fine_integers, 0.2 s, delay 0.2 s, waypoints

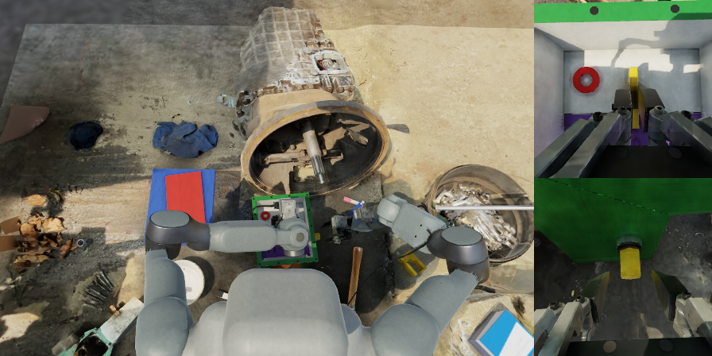R 397 -168 85, -7 67 -74, 99 10 0, 47. L 448 -18 145, 46 9 -88, 11 -99 -5, 8. Camera 7 17 1583, 38 1 -93, 2 -100 -1
39664,-16775,8530,-16833,-18694,-6501,4728,44766,-1774,14540,-29781,-1401,-7312,792

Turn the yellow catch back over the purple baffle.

39586,-15445,6706,-16981,-18614,-6507,4738,44766,-1773,14540,-29914,-1350,-7309,0
